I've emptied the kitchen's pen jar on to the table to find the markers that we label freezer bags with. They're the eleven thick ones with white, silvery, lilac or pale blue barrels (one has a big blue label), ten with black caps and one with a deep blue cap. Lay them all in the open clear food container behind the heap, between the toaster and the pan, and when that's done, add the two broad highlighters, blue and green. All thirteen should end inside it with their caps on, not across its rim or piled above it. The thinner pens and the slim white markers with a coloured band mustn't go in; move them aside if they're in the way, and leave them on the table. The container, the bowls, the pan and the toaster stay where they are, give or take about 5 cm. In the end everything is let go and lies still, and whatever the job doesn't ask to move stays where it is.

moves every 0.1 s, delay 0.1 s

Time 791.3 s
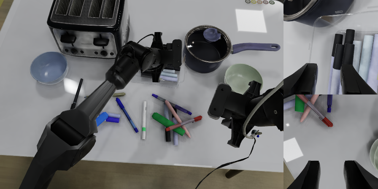C564 R557631295496597525542479589026 L520654356542577548495555416025

L464474476487486493500
L473487483490489495500
L473499483487488496500
L471505480485487496500
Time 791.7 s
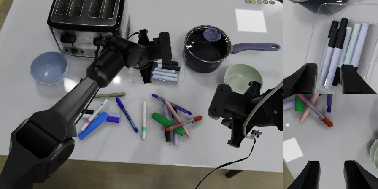C564 R557631295496597525542479589026 L510646350540580545508545411025

L467506476482484496500
L466505476481483496500
L467505476481482496500
L468507476481482497500
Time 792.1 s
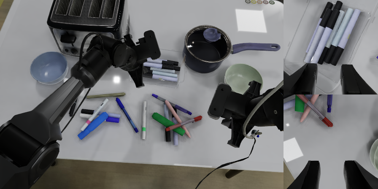C564 R557631295496597525542479589026 L500645343536586537525530408025

L468509475480482498500
L468511474480482498500
L467513473480482499500
L467514473480481499500
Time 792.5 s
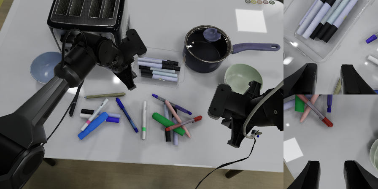C564 R557631295496597525542479589026 L490644337531590529544513411025

L466516472480481500500
L466517470479481501500
L464520468480481501500
L464521468481481501500
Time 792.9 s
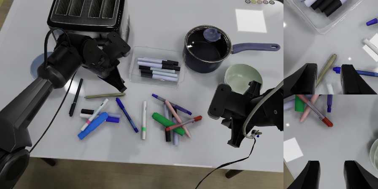C564 R557631295496597525542479589026 L480645331527594521562500422025

L473520474485486501500
L477521476486489502500
L480523476486491502500
L480524476486492502500
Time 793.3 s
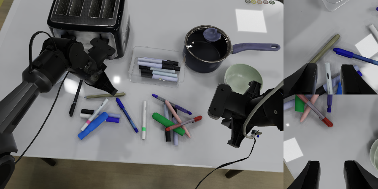C564 R557631295496597525542479589026 L471647326524596516574493433025

L482523478487492502500
L485521480488494502500
L489522483489495502500
L493523485489497502500
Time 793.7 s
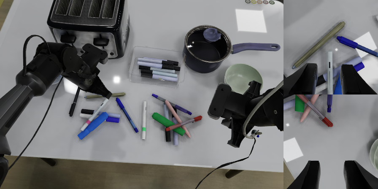C564 R557631295496597525542479589026 L466650323522597512579490439025

L495524486490498502500
L495524486490498502500
L495527486489498502500
L495526487489498502500
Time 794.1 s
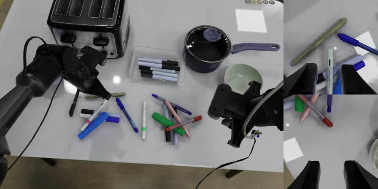C564 R557631295496597525542479589026 L466651322521597511580489441025

L495524488490498502500
L495523487490498502500
L496522487491499502500
L496522488491499502500
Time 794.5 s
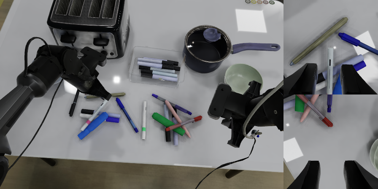C564 R557631295496597525542479589026 L465652322521597510581489442026

L496521488491499502500
L496517489492500502500
L497510492494500501500
L499505494496500501500
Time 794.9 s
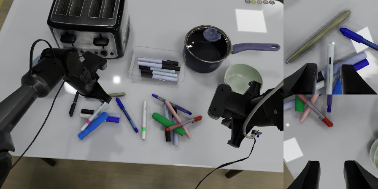C564 R557631295496597525542479589026 L465657320519598505581487443026

L500502496
L500500498
hold
hold
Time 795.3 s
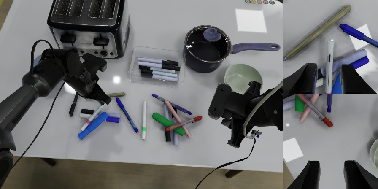C564 R557631295496597525542479589026 L464657319519598503582486444026

hold
L504514502
L507529504
L506526503
L507524503
L508521503
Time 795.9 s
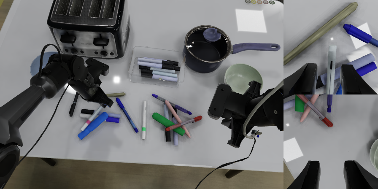C564 R557631295496597525542479589026 L465665319518598501582486445025

L507516503
L506512502
L504506502
L503503502
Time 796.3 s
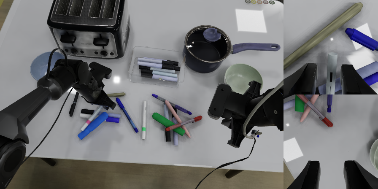C564 R557631295496597525542479589026 L466670319518598502582486445026

L503502501502501499474
L503501501502501499474
L503500501502502499489
L502500500502502500491
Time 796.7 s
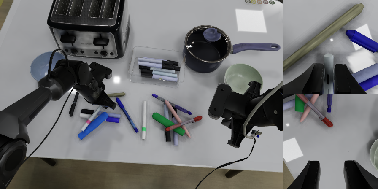C564 R557631295496597525542479589026 L466670319518598502582486445010

L502500500502502500491
L502500500501501500491
L500491500
L498483499
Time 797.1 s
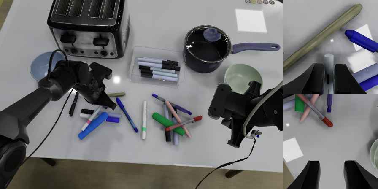C564 R557631295496597525542479589026 L466670319518598503582486444010

L498470499
L498458499
L497465500
L496478501
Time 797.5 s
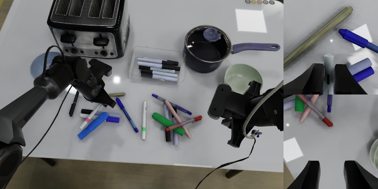C564 R557631295496597525542479589026 L467664319519598502581485443010

L495489501
L495492502
L495492502
L496492502
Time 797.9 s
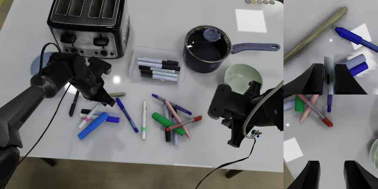C564 R557631295496597525542479589026 L467661319520598502581485443010

L497493502
L498495501
L498497501
hold
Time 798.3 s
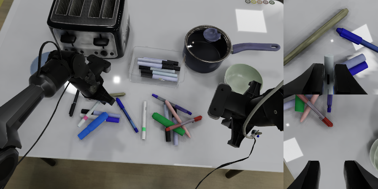C564 R557631295496597525542479589026 L467660319519598503581486443010

hold
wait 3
L509501488502508501491
L518502476503516502491
L516503477502515502491
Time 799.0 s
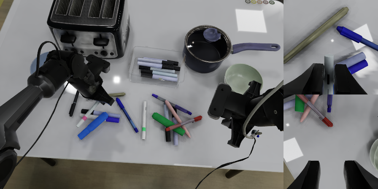C564 R557631295496597525542479589026 L467659318518598503580487441010

L519505477503518502491
L519506477504521502491
L520507474505525503492
L522507473505527503491
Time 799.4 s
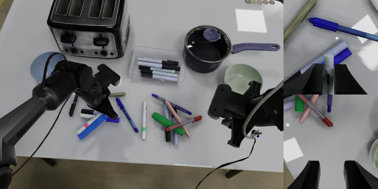C564 R557631295496597525542479589026 L472659309517598502567490426010

L521507473504527503491
L521507473504527503492
L521511472504526504491
L521514473504525504491
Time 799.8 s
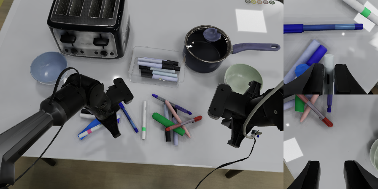C564 R557631295496597525542479589026 L478659300516599502543495410010

L515513480503518503491
L510518488502513502492
L506521493501508501492
L505523495501507501492
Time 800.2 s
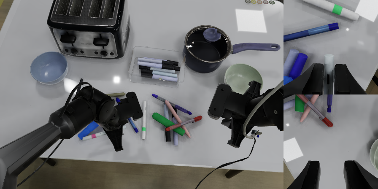C564 R557631295496597525542479589026 L482662294514599503526499403010

L504524495500506501492
L504523494499505501492
L504522494499504502492
L504521494499504501492
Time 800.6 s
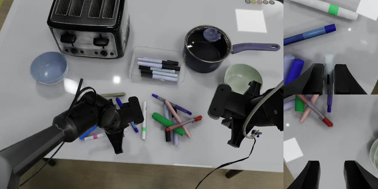C564 R557631295496597525542479589026 L483666294514599504521501402010

L504521494499503501492
L503521495499504501492
L503519495498503501492
L502516495498503501515
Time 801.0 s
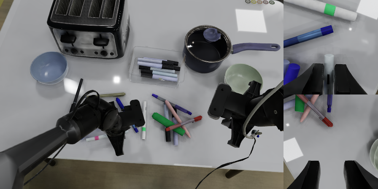C564 R557631295496597525542479589026 L483669293514599504519501402010

L502514495498502501515
L502512495498501501511
L502512495
L502512495
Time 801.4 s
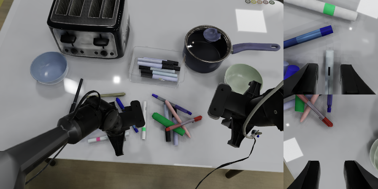C564 R557631295496597525542479589026 L483669293514599504518501402023

L502512495
L502510495
L501506497
L501503499
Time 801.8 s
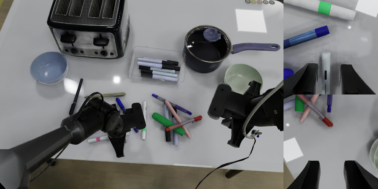C564 R557631295496597525542479589026 L484672292513599503518500402023

hold
hold
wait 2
L488483503500502500500
L477468506500504501500
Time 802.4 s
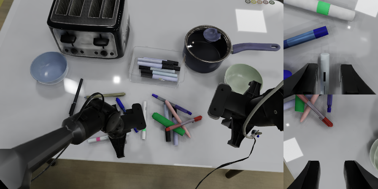C564 R557631295496597525542479589026 L484672292513599502517500402023

L466466511500506501500
L461471515501507501500
L461479516501508500500
L462483516501509500500
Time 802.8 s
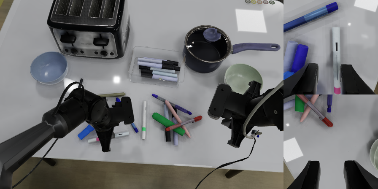C564 R557631295496597525542479589026 L474665295513599501511500401023

L461484516500510500500
L462485515500510500500
L462485515500510500500
L461484515500511500500
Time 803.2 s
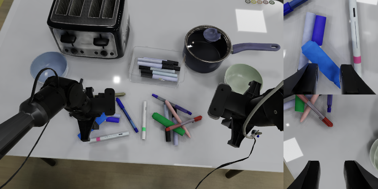C564 R557631295496597525542479589026 L462661302513599500500500400023

L462484514500510500500
L466488512500508500500
L471493509499506500500
L476496507498505500500
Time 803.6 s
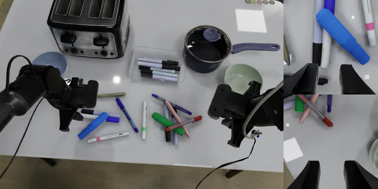C564 R557631295496597525542479589026 L451657308513599501489502401023

L480498505498504500500
L484498503498503500500
L488498502498502500500
L492501500
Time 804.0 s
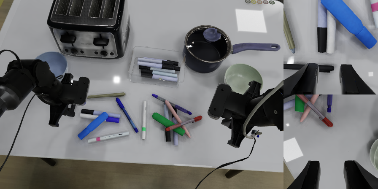C564 R557631295496597525542479589026 L445657310513599501485503401023

L494504499
L495507499
L495508499
L495508499498500500500
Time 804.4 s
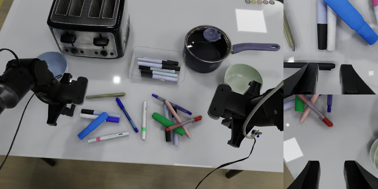C564 R557631295496597525542479589026 L444658311513599499483502401023

L496506499
L497504498
L497502498
L497501497
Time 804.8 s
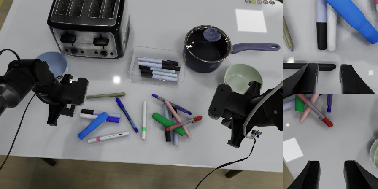C564 R557631295496597525542479589026 L443660311513599499483501402023

L497501497
L497501497
L498501498
L499501498
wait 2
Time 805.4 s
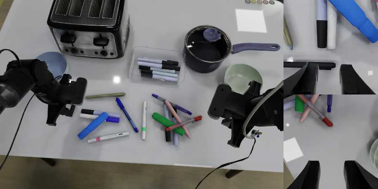C564 R557631295496597525542479589026 L443660311513599499483501401023

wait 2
L502514499
L503529498499498499500
L504531499
L505528501
L505524503
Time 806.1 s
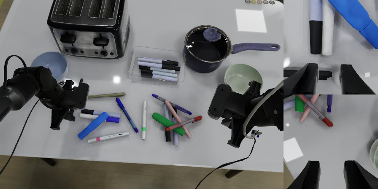C564 R557631295496597525542479589026 L443668310514599497486499401023

L504518502
L505513501
L505506501
L506502501
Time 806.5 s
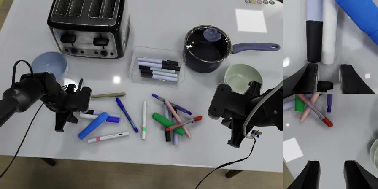C564 R557631295496597525542479589026 L443673310514599497487499401023

L512502499
L518502498
L523502497
L524502497
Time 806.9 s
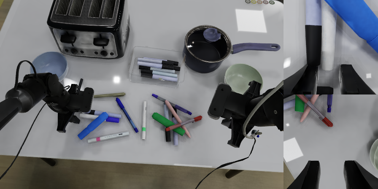C564 R557631295496597525542479589026 L446673310514599497485499401023

L518502498
L512502499
L507502500500500500477
L506502500501500500477
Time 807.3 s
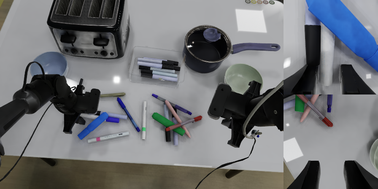C564 R557631295496597525542479589026 L450673309514599497485499401019

L505502501501500500486
L505502501501500500487
L505503501501500500487
L501493501
L497483502
L484480503
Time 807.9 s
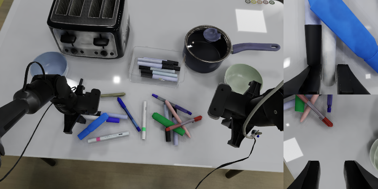C564 R557631295496597525542479589026 L450673308514599497485499401015

L471477505
L460479507
L456482507
L468486505
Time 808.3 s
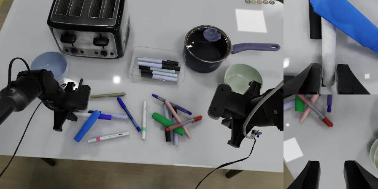C564 R557631295496597525542479589026 L442670310514599497486499401015

L474475504503502501490
L477463504505501501490
L484444503510502501490
L489432501514501501490
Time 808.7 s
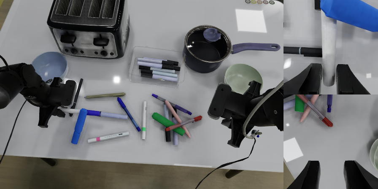C564 R557631295496597525542479589026 L434663312515599500487502401014

L494449500511501501490
L496471500506501501490
L496488501
L496493501
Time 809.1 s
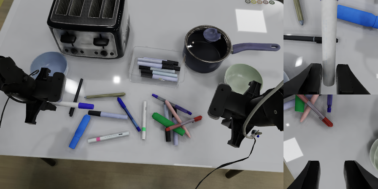C564 R557631295496597525542479589026 L433650312516598509486511402014

L496493502
L496493502
L497494502
L498495501
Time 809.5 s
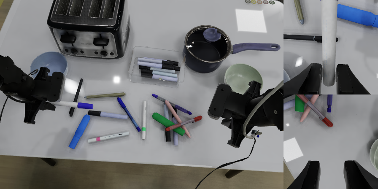C564 R557631295496597525542479589026 L432649312516598509486511402014

L499497501
hold
hold
hold
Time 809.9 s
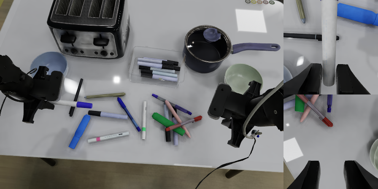C564 R557631295496597525542479589026 L432648312515598510486512402014

hold
L512499509502500500490
L524498518503500499490
L534499525505500499490
L528503519
L529503520503500499490
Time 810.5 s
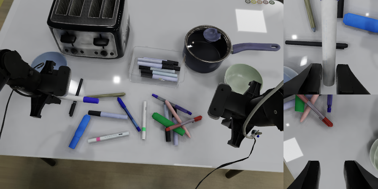C564 R557631295496597525542479589026 L438646316516598513484515403014

L531502524505500499490
L536500529507500498490
L528501523506499498490
L528500523506499498490
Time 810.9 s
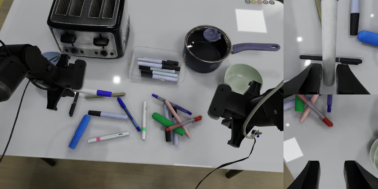C564 R557631295496597525542479589026 L448646323517597517483520403014

L532499526507499499490
L537497530509499498490
L529497524508499498490
L529496524508499498490
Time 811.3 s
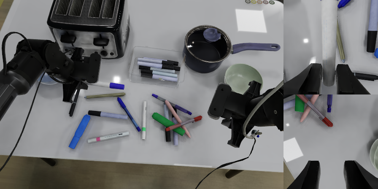C564 R557631295496597525542479589026 L457647329518596521483524405014

L532494527509499498490
L538493531511500498490
L530493525510500498490
L530492525510500498490
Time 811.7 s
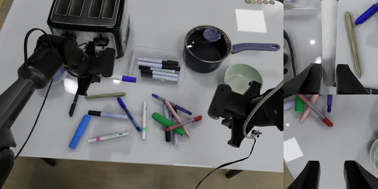C564 R557631295496597525542479589026 L467647336519595527482530406014

L533489528511499497490
L539487532512499497490
L531487525511499497490
L531486525511499497490
